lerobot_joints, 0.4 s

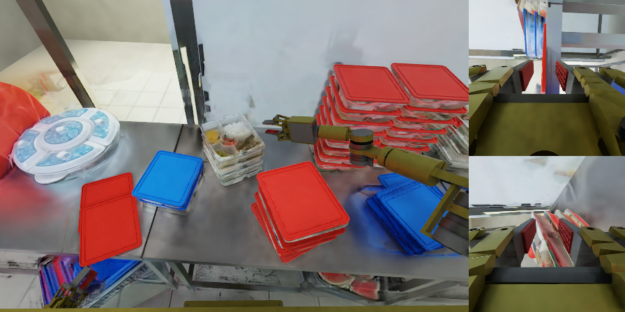R joints -47 75 -154 42 -40 25 -10, 750 -144 198, 56 72 -40, -25 -31 -92, 36. L joints -65 -56 143 -30 144 99 -95, 253 474 3, 91 -41 0, 0 0 -100, 37. Torso joints 359. Base. Head 0 49. Camera 64 0 810, 65 -1 -76, -1 -100 0
{"right_j1.pos": -46.5, "right_j2.pos": 74.6, "right_j3.pos": -153.6, "right_j4.pos": 41.8, "right_j5.pos": -40.1, "right_j6.pos": 24.8, "right_j7.pos": -10.0, "right_grip.pos": 43, "left_j1.pos": -65.3, "left_j2.pos": -56.4, "left_j3.pos": 142.8, "left_j4.pos": -30.4, "left_j5.pos": 144.1, "left_j6.pos": 99.4, "left_j7.pos": -95.0, "left_grip.pos": 44, "t1.pos": 358.6, "forward.pos": 0.0, "left.pos": 0.0, "turn_left.pos": 0.0, "pan.pos": -0.1, "tilt.pos": 49.2}

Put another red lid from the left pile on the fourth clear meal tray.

{"right_j1.pos": -46.0, "right_j2.pos": 81.5, "right_j3.pos": -149.2, "right_j4.pos": 34.3, "right_j5.pos": -44.5, "right_j6.pos": 24.6, "right_j7.pos": -10.6, "right_grip.pos": 43, "left_j1.pos": -65.3, "left_j2.pos": -56.4, "left_j3.pos": 142.8, "left_j4.pos": -30.4, "left_j5.pos": 144.1, "left_j6.pos": 99.4, "left_j7.pos": -95.0, "left_grip.pos": 45, "t1.pos": 358.6, "forward.pos": 0.0, "left.pos": 0.0, "turn_left.pos": 0.1, "pan.pos": 0.0, "tilt.pos": 49.2}
